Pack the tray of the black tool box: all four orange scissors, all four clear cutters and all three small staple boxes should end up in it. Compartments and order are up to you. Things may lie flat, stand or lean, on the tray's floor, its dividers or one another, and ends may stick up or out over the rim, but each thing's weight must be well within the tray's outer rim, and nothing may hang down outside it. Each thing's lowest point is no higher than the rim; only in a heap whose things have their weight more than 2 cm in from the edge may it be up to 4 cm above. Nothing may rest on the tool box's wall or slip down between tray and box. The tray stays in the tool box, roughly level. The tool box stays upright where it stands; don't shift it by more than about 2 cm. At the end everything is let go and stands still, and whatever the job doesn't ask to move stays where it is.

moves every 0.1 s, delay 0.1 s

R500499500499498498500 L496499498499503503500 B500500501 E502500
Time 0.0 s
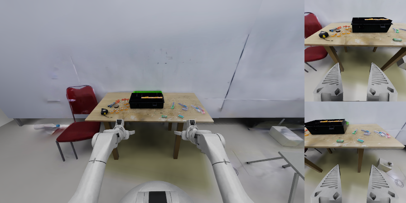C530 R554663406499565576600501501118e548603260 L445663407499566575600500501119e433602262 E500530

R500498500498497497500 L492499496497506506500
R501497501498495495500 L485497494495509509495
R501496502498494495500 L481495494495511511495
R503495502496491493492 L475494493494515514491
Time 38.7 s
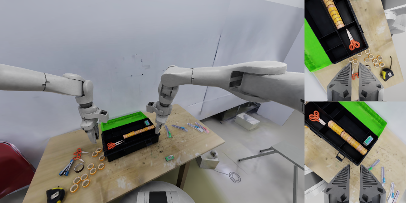C529 R511632385492597521537484591039e577534326 L411633368493600498498498400028e398501303 E500530

R523507468495474493500e522463498 L458525490500520496500
R521511471496474494500 L458533489500519497500
R521527468494475495500 L461537488499518497500
R522538466493475496500 L464537487499518497500
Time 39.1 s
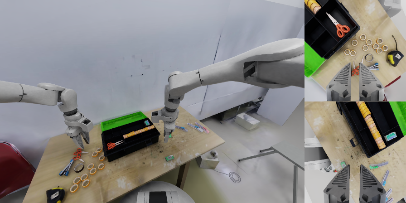C529 R522638372497599511500489599039e585523325 L394643366496600501471500404030e393506297 E500530

R519538470494478497500 L470531488499515498500
R515533473494482498500 L476526488499512499500
R510523481496488498500 L485518492499508499500
R506516486497492499500 L491513493498505499500
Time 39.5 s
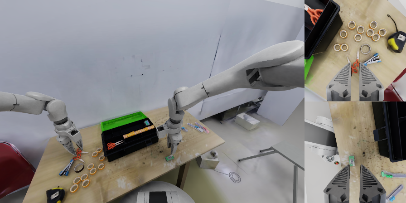C529 R530652362499600504472496596039e589524324 L382653363499600502453501412030e393512300 E500530

R503508492498496499500 L497507496
R502504495 L501503498
R502501498e502505499 L502502499
R502501498e503504499 L502501499
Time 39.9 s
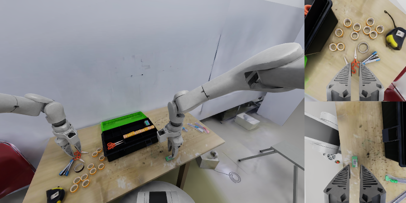C529 R530654360500600502466498594039e589524324 L380655362499600500451500413030e394514301 E500530

R503502497 L502501499
R503502498 L502501500
R502501499
hold
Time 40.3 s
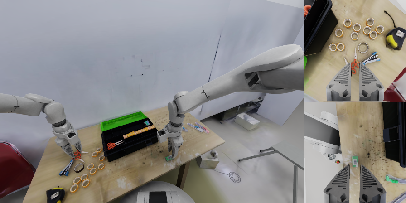C529 R530654360500600502466498594039e589525323 L381655362499600500450500413030e394514301 E500530

hold
hold
hold
hold
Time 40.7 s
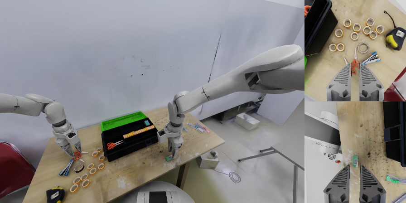C529 R531655359500600501467499594039e589526323 L381655362499600500450500413030e394515302 E500530

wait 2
R494508499500500501508 L505509496500499500500
R488517497500500500508 L510519492
R490519497500499500505 L505521493
R495517497 L499518496
R498512499500499500495 L497512498500499501496
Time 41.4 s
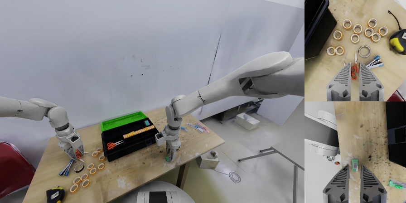C529 R528660359500600501467499594045e586529324 L384661361500600500451500413030e394516302 E500530

R499509499500499500495 L499508499
R499506499500500500494 L499505500500499500494
R500505499500500500494 L498504500500499500494
R500503499500499500495 L499502500500500500494
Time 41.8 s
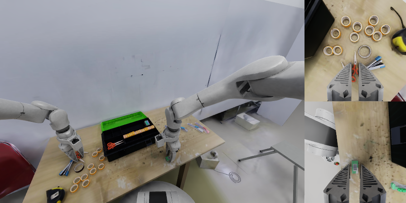C529 R528663359500600501467499594038e586532324 L383664360499600501451500413024e395518303 E500530

R500501500500499500494 L501501500500500500494
R500501500500500500494 L501500500500500500494
R500501500500500501494 L500500500500500500494
R500501500500500501494 L499500500500499500494
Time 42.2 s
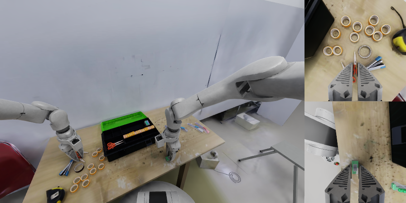C529 R528663359500600502467499594029e586532324 L384664360500600501451500413017e395518303 E500530

R500501499500499500494 L499500500500499500495
R499501499500499500494 L499500500500500500495
R499500500500500500494 L500500500500500500507
R500500500500500500495
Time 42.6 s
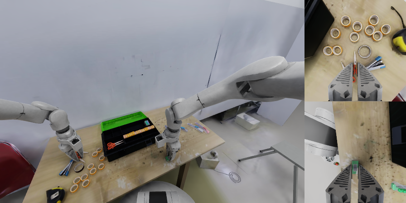C529 R528663359500600502466498594023e586532324 L383664360499600501451500413016e395518303 E500530

R500500500500500500495
R500494500500500500507 L499493501
R500488500 L499486501
R501476501 L500473501
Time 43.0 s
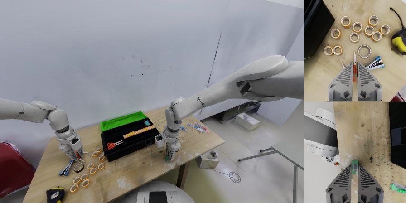C529 R527662358500600502466498594023e586531324 L383663360500600500451500413016e395517302 E500530

R502467502 L500465501
R500471504 L498470503
R500480504 L498479503
R501489502 L498490501
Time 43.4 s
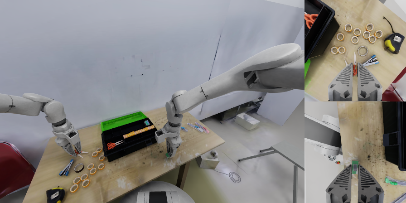C529 R528653358500600501466499594023e588525324 L384652360500600500452500413016e392512298 E500530

R500495502 L498497501
R500498502e502504500 L498500499
R500498502e502504500 L498500499
L498500500
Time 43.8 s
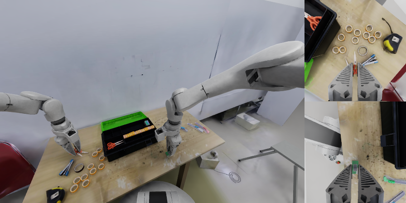C529 R527651358500600502466498594023e588524324 L384650360500600501452501413016e391511296 E500530

L498501500
hold
hold
hold
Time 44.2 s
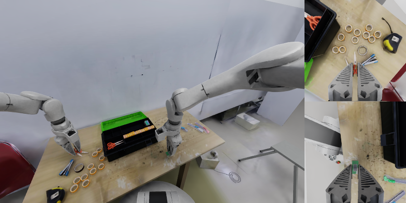C529 R528651358500600502466498594023e589524324 L384650360500600501451501413016e391511296 E500530

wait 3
R498496504501503501500 L503497500500498500500
R495492508501506501500 L507493501500496500500
R489481517503513502500 L518484504500492500500
R484473526505518503500 L526478506500489499500
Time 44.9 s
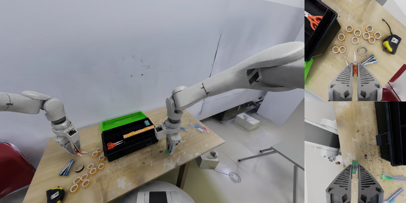C529 R526647361499600503473496596023e588524324 L385649360498600500455499411016e390509295 E500530

R482468533506522504500 L535470509501485499500
R481467535506524505500 L540465510501482499500
R480474536505525505500 L545467511501481499500
R481483534505525506500 L545473511501480500500
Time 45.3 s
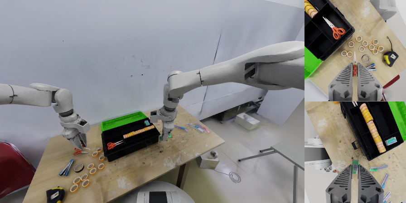C529 R517634375494599513504487599023e584525325 L398638362499600499475499403016e390504293 E500530

R480493533504525507500 L546483510501480500500e515482516
R481500531503525507500 L547490509501480500500e519485521
R480505531503524508500 L545492511501480501500
R479506530503524509500e476518500 L546495508500479500500
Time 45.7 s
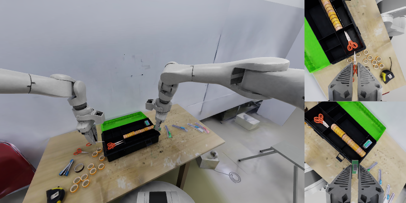C529 R507628391489596524540482590023e575534326 L416632366499600501505501400016e395499298 E500530

R479507529502524509500e477512500 L542500503498481500500
R476499538504524510500 L538501502498483501500
R474499537503523512500 L532504502499485501500
R475503534503523512500 L526506500499488501500
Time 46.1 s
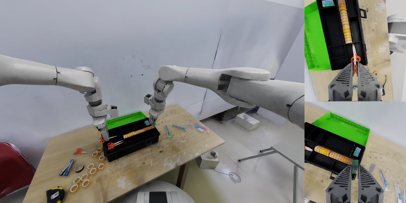C529 R499628404486593533570486570023e565540326 L433630369499600501531501405016e403499307 E500530

R477503529502520511500 L518515499499492500500
R479505524501517510500 L512522499499494500500
R485513517501511507500 L506526497499497500500
R489522511501507505500e490512495 L503527496
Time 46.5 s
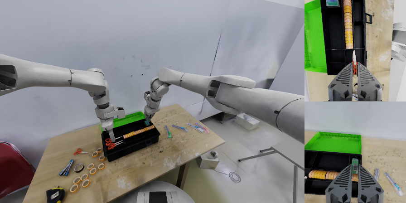C529 R491629416482590539587495549023e557545324 L439635370499600501541501409016e407503312 E500530

R494522505501503503500 L503520497
R497518502 L505514499
R499510501 L505506500
R500505501 L505502500
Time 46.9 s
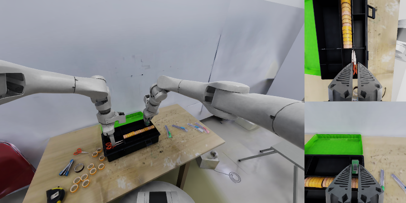C529 R489636418481589541589498545023e555549323 L439642369498600500542501409016e408507313 E500530

R499501501 L505500500
L505500500
L505500500
R500500502 L505500500
L503500500
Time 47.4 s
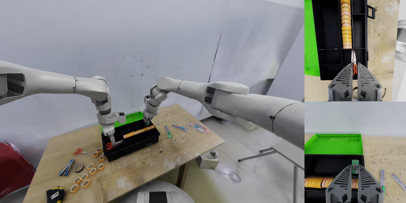C529 R489637418481589541589499545023e555549323 L439642369498600500542501409016e408507314 E500530

hold
hold
hold
hold
R500500501500500500514 L500500501500500500514
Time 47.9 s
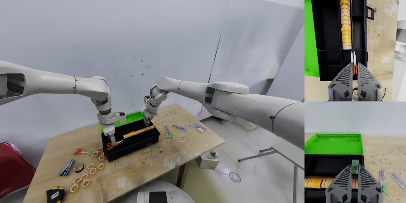C529 R489637418481589541589498545023e555549323 L440642369499600500542500409016e408507314 E500530

R500500500500500500511 L500500501500500500511
R499500500500500500507 L500500500500500500506
hold
hold
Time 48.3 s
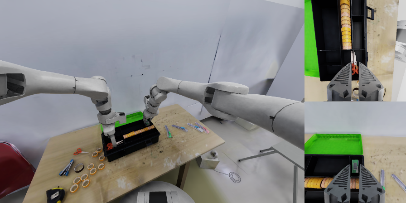C529 R489637418481589541589498545033e555549323 L440642369499600500542500409026e408507314 E500530

hold
R500498500 L500493501
R500496499 L500485501
R501490498 L496476500
R502486497 L491471500500501500500
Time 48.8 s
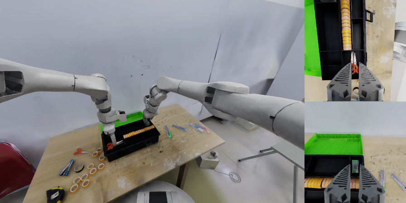C529 R489636418481589541589498545033e556549323 L441639369500600500541500409026e408505313 E500530

R506485496 L478478503500504501500
R508485496 L470487506501507501500
R512487498499500499506 L456495506501511500500
R515489499499500500506 L445498506501515500500
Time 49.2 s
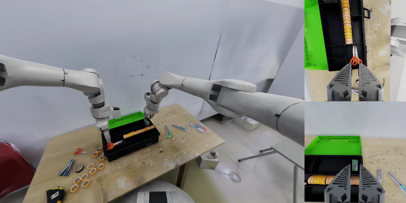C529 R491630417481589541589498545034e560548324 L431633368499600499534500406026e404501308 E500530

R517489499500500500509 L438501507501516499505
R520491500500500500507 L437503507501516499505
R523491499499500500511 L439515505500515500500
R526488499499500500509 L442526504500514500500
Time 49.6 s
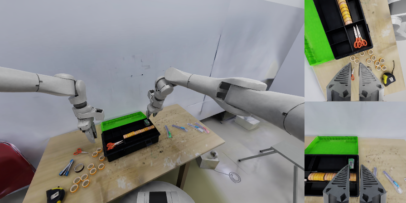C529 R497626417481589541589498545043e566546324 L407634371499600500512500401030e397502302 E500530

R525488500500500499511 L444538500499514500500
R523489500500500499508 L444543497499514500500
R518491500500500500508 L453539497499512501500
R515493500500500500505 L461534497499510501500
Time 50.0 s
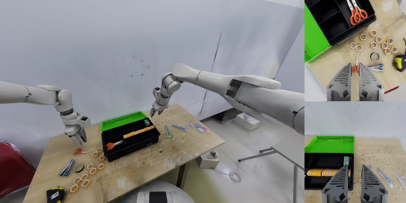C529 R505621417481589541589498545055e573545324 L386647373500600501493501400030e397511304 E500530

R510496499 L474524497499507501500
R507497499 L482517495498505501500
R504498499 L492508498
R502499499 L497505498
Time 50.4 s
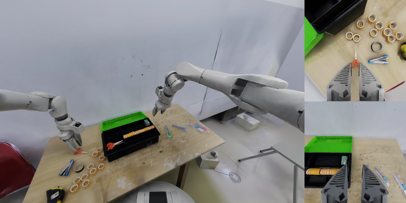C529 R509620417481589542589498545057e576544324 L376655373499600501485501401030e401520309 E500530

L499502498
Le497500497
hold
L497503495
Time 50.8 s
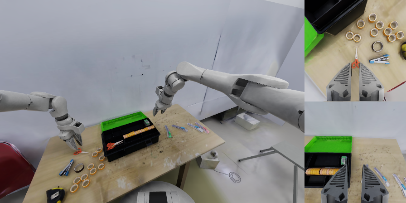C529 R509620417481589542589498545057e576544324 L377655373500600501484501401030e401521309 E500530

L498501498
hold
L498499501
L499500501
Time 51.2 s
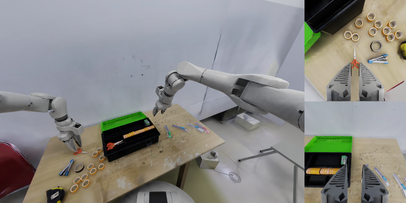C529 R509620417481589541589498545057e576544324 L376655372499600500484500401030e401521309 E500530

hold
hold
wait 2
L507509501
L515518502
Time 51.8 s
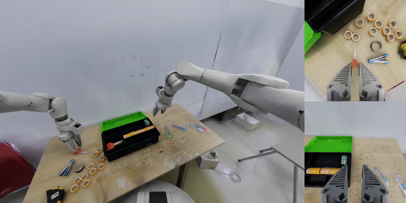C529 R509620416481589541589498545057e576544324 L376656372499600500484500401030e401522309 E500530

L514520502
L509517501
L504512501
L505509501
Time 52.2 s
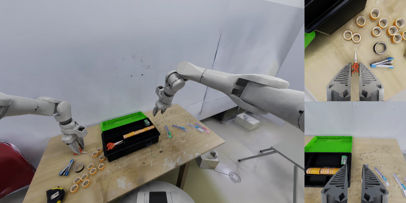C529 R509620416481589541589498545057e576544324 L378662373498600500484499401030e403525311 E500530

L505505501501500499495
L506503501501500499495
L503501501500500499494
L501500502500500500494
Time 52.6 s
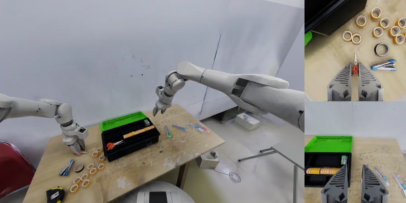C529 R509620416481589541589498545057e576544324 L379664373499600500484500401025e403526311 E500530

L504501501500500499495
L504500501500500499494
L502499502500500500494
L501500501500501500494
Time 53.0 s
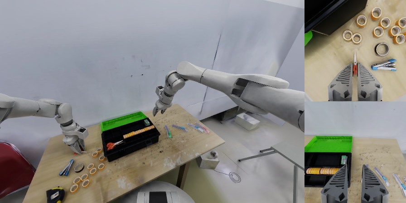C529 R509620416481589541589498545057e576544324 L380664373499600500485500401017e404526311 E500530

L501500501500500500494
L500500501500500500495
L500500500500500500495
L500493500500500500507
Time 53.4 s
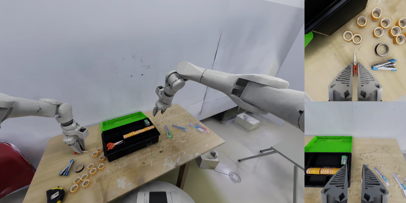C529 R509620416481589541589498545057e576544324 L380664373499600500484500401015e404526311 E500530

L500486500
L498472501
L496462501
L497467503
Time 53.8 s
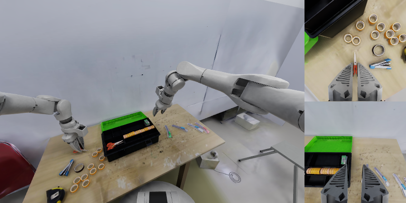C529 R509620416481589541589498545057e576544324 L381657372499600499484499401015e401521309 E500530

L497477503
L497490501
L497496501
L497499500
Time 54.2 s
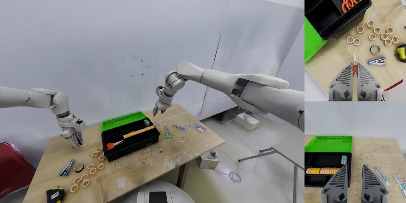C529 R509620416481589541589498545057e576544324 L381650373500600500484500401015e398515306 E500530

L497500500
L497500499
L497500499
L498500500
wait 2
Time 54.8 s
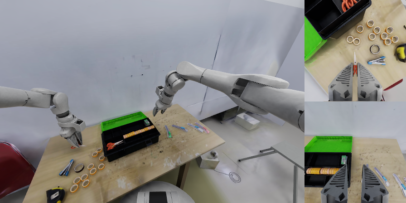C529 R509620416481589541589498545057e576544324 L380650373499600500484500401015e398515306 E500530

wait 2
L506495500500498500500
L512489500500496500500
L528474500500492500500
L541463500501489499500
L554460502502486499500
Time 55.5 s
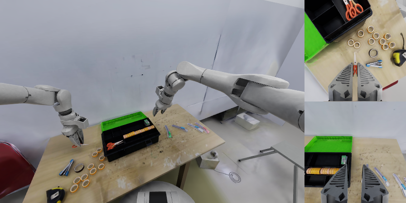C529 R509620416481589541589498545057e576544324 L387644372498600499492499400015e397510303 E500530

L558464502501484499500
L565476500500482499500
L570486500500481500500
L568494498500482500500
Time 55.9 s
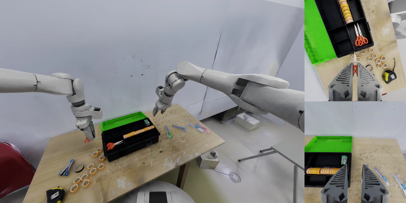C529 R509620416481589541589498545057e576544324 L411632372499600500516500401015e397502302 E500530

L565498496499483501500
L551503494499487501500
L540506493499490501500e515510516
L525517494499493500500
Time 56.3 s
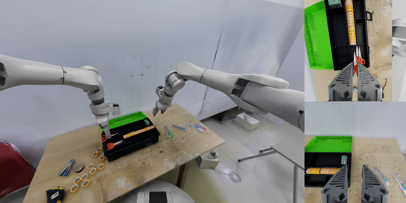C529 R509620416481589541589498545057e576544324 L435629373499600501537502407015e405501309 E500530

L515529493498496500500
L507529494
L504523496
L503512497
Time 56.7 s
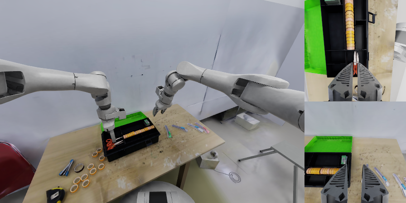C529 R509620416481589541589498545057e576544324 L439638371498600500542501409015e408507313 E500530

L504505498
L504501500
L504501500
L504501499
L504501499
L503501500
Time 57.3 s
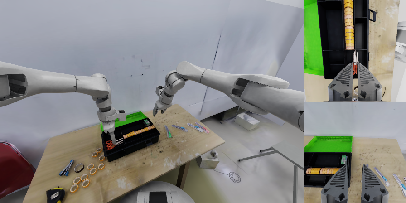C529 R509620416481589541589498545057e576544324 L439640371498600500542501409015e408508314 E500530

hold
hold
hold
hold
L500500500500500500514
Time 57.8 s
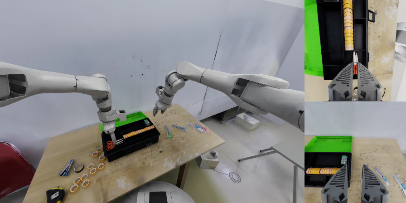C529 R509620416481589541589498545057e576544324 L440640371499600500542500409015e408508314 E500530

L500500500500500500512
L500500500500500500508
hold
hold
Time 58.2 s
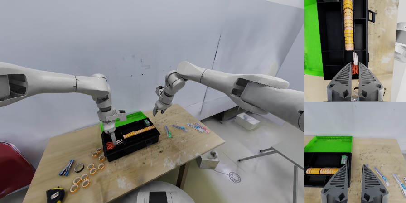C529 R509620416481589541589498545057e576544324 L440640371499600500542500409026e408508314 E500530

hold
R499508502
R498516504 L500499500
R500525504500497498500 L500498500
R502528504500494496500 L500497500
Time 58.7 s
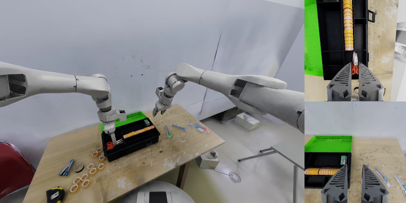C529 R509623417481589541589498546057e575545324 L440640371499600500542500409026e408508314 E500530

R510519501501487493500 L499495501
R515509498502481490500 L499494500
R521503496502478488495 L498493500e503489501
R523501496502477487495 L498492500e504488501
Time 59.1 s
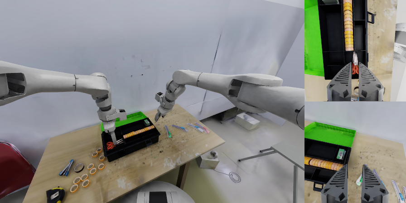C529 R514631416483591538576488563057e576543324 L440639370499600499542500409026e408507313 E500530

R523500497502476488500 L500488506
R521499499503475489500 L500489504
R521500499503475489500 L499490500
R520501498502475489500 L497490499
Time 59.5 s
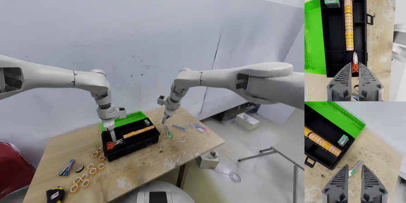C529 R524634413487593534547475585053e582535324 L441635371499600500542500409026e408504313 E500530

R519502498501475490500 L496490499
R519502498501475490500 L495489499
R519502497501474490500 L493489499500500501508
R519503496501474491500 L492490499500500501508e501487497
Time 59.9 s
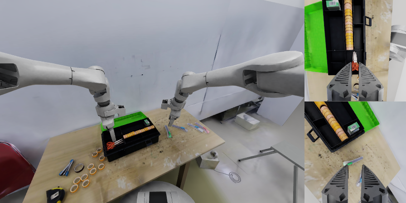C529 R534636411490595531510470595053e588529324 L440631370500600500542500409028e408501312 E500530

R520504496500474491500 L492490500500500501510e501487497
R521505495500474491500 L496487503501500500507
R520505496500474491500e511499496 L495490501501500500509
R521505495499474491500e510502496 L493492499501500500507
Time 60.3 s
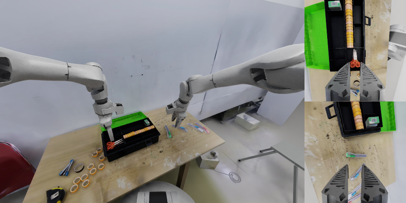C529 R543638409492596528471471591053e592525322 L438628369499600499542500409039e407498310 E500530

R522508492498474492500 L492491499500500501509
R523510491497474492500 L492491499500500501506e500490496
R523508493498474492500 L493492500501500501507
R523508494498473491500 L497491502501501500505
